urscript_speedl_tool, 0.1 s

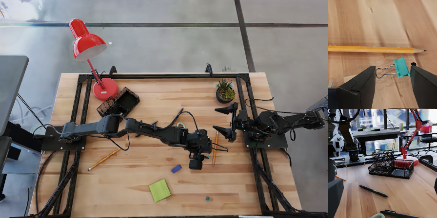R 238 833 339, -98 -1 22, 22 7 97, 80. L 216 984 216, 70 69 -17, -23 0 -97, 29. Camera 1026, 1 91 42, 100 -1 0

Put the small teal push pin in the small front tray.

speedl(in_tool([0.000, 0.000, 0.000, 0.00, 0.00, 0.00]), a=5) # right
rq_move(0) # right
speedl(in_tool([-0.013, 0.000, 0.017, 0.00, 0.00, 0.00]), a=5) # left
rq_move(255) # left
